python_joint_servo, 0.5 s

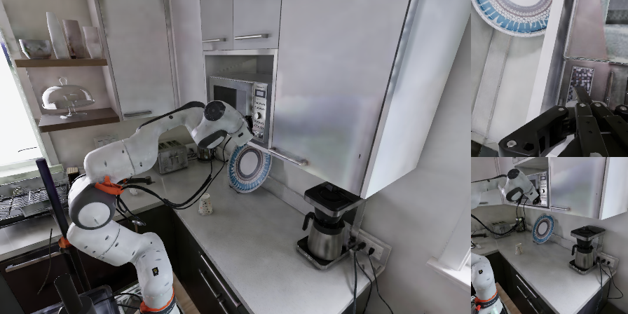R joints -9 -37 7 -120 41 136 47, 523 69 577, 80 36 -48, 44 19 88, 0. Camera -135 -655 897, 56 72 -40, 79 -62 0
arm.servo_j([-0.163, -0.645, 0.115, -2.093, 0.709, 2.372, 0.824])
arm.gripper.move(0.000)

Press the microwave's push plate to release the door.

arm.servo_j([-0.151, -0.575, 0.148, -2.093, 0.730, 2.463, 0.804])
